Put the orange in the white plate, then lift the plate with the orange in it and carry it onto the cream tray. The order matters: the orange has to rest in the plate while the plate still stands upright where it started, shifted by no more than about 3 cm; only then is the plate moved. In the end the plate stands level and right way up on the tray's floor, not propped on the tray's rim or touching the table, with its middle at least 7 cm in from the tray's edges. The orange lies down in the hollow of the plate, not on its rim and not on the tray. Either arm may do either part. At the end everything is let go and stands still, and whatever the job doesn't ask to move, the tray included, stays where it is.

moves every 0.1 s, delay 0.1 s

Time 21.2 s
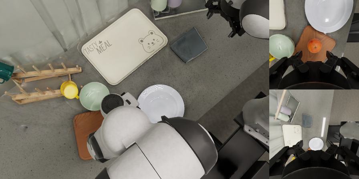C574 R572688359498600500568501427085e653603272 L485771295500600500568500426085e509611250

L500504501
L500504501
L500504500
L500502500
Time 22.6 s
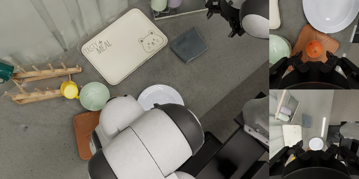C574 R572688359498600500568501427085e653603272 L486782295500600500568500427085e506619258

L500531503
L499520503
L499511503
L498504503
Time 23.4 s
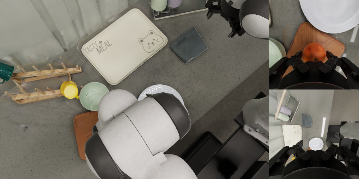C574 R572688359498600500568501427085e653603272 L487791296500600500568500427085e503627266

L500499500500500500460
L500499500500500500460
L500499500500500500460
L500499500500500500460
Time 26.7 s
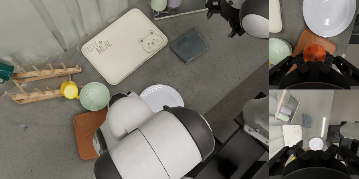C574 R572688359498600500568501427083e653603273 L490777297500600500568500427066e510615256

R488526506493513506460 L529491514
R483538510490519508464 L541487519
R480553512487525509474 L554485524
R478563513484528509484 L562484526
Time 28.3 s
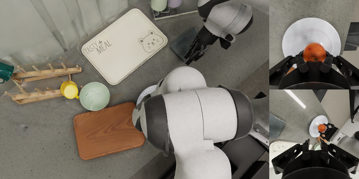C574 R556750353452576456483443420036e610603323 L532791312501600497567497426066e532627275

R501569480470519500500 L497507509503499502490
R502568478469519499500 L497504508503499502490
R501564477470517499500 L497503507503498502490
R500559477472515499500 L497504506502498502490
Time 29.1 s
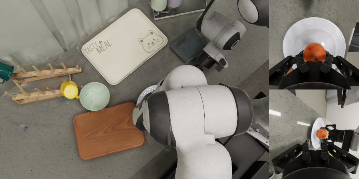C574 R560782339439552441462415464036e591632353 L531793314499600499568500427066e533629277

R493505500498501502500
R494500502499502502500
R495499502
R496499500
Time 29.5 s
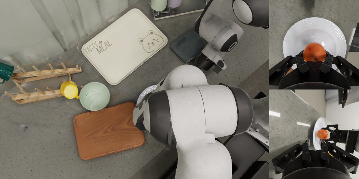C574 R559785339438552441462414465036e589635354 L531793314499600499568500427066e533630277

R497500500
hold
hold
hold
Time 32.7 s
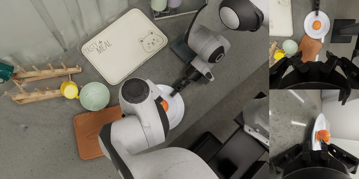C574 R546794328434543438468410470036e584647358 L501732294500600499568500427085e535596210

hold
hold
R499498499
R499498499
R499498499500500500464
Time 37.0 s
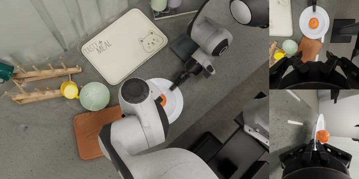C574 R543781334431538439470408475006e589638356 L501732294500600499568499426085e535596210

R459489564500520502493
R455490570500522502493
R453493573499523501493
R453496573499523501493
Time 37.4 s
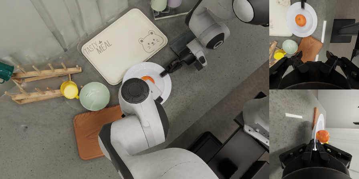C574 R532779351420538453467407481006e590638357 L501732294500600499568499427085e535596210

R453501573500523500493
R454505573500523498493
R454509573500523497493
R456516570500519496493
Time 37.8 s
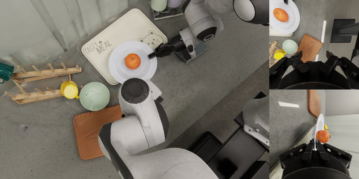C574 R518775373412538472464407488006e590639358 L501732294500600499568499427085e535596210

R459521567501516496494
R467531554501510496494
R473539543501506496494
R482542528500504496494
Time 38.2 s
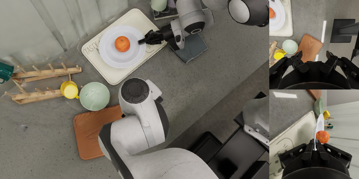C574 R508778390410541485460409493006e588644359 L501732294500600499568499427085e535596210

R488541518500503497494
R493536511500502498494
R496530509
R497522509
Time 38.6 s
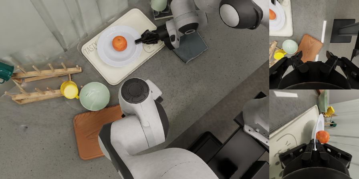C574 R505786394410542485458409494006e586652361 L501732294500600499568499427085e535596210

R497515509
R498510508
R498507508
R499507507
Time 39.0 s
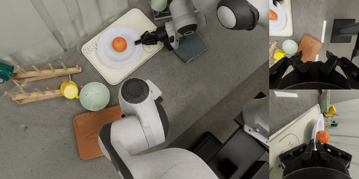C574 R505789395410542485458409494006e585655362 L501732294500600499568499427085e535596210

R499507506
R500506504
R500504502
R500502500
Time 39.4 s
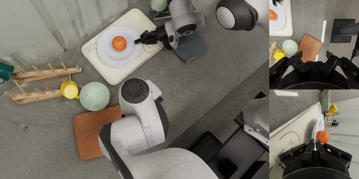C574 R504791396411543487458410494006e585656362 L501732294500600499568499427085e535596210

hold
hold
hold
hold
R501501500500500500535
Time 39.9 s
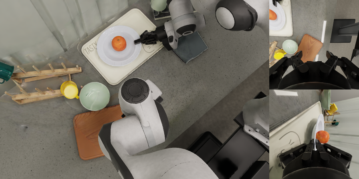C574 R504791396411543487458410494006e585656362 L501732294500600499568499427085e535596210

R501501500500500500535
R501500500500500500533
R501500499500500500524
R501500499500500500515
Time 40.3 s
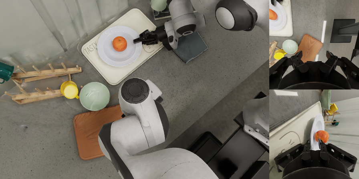C574 R504791397411543487458410494031e585656362 L501732294500600499568499427085e535596210

R501500499500500500505
R508498500
R514496501
R524492503
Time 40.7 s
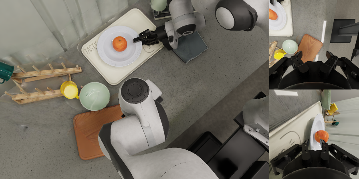C574 R505791397411543487457410494041e585656362 L501732294500600499568499427085e535596210

R532486502
R538475502
R540465500
R538458498500498502500
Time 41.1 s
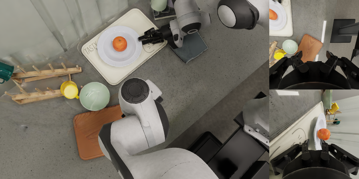C574 R512791400411545489455411495041e587654363 L501732294500600499568499427085e535596210

R534454496500498502500
R528456493500497502500
R523460491500497502500
R516471489499497502500
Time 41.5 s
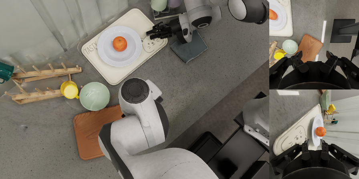C574 R521782402411545489455411494041e592646363 L501732294500600499568499427085e535596210

R511479488498498502500
R507486488498498503500
R506489489498498503500
R505490490498498502500
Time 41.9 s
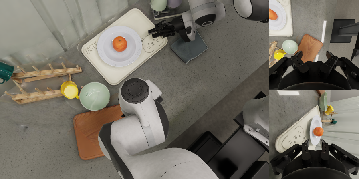C574 R523778401411545489455411494041e593642361 L501732294500600499568499427085e535596210

R505490492499498502500
R504491494
R503492496
R501495498
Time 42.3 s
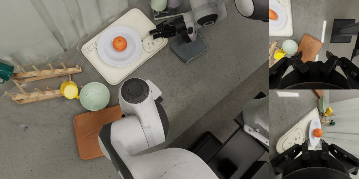C574 R524777400411544488457410494041e594641361 L501732294500600499568499427085e535596210

R500498498
R498500499
R498501499
R499502500
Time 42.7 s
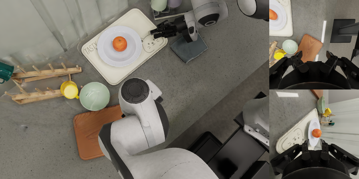C574 R524775399411543487457410494041e595640361 L501732294500600499568499427085e535596210

R500502501
R500502502
R500502502
R500502501
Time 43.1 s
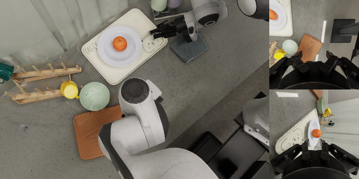C574 R524775399411543487457410494041e595640361 L501732294500600499568499427085e535596210

R500502501
R499502501
R499502501
R500502501
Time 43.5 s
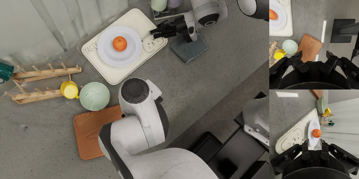C574 R524775399411543487457410494041e595640361 L501732294500600499568500427085e535596210

R500502501
R500502501
R500502501
R500502501
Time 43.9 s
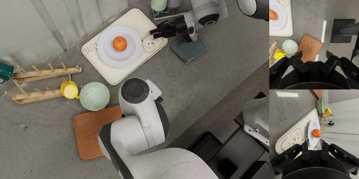C574 R524775399411543487457410494041e595640361 L501732294500600499568500427085e535596210

R500502501
R500502501
R500502501
R499502501
done
